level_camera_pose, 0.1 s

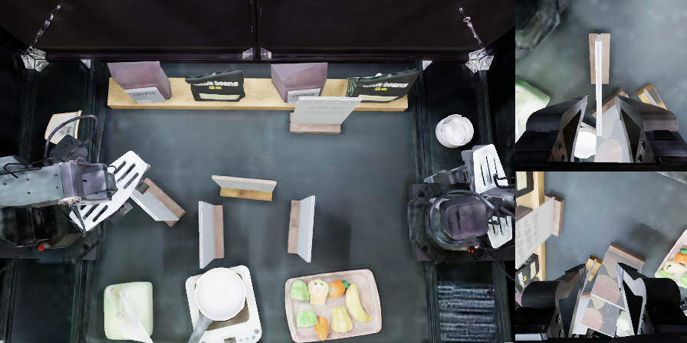R 304 582 50, -40 91 15, 27 27 -93, 31. L -240 665 43, 1 100 0, 66 -1 75, 32. Camera 865, 0 99 14, 100 0 0
R576646262460591515527527407031 L440666261501600500566499575032

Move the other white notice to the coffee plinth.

R576646262461591515526527407032 L439671261500600499567501575033
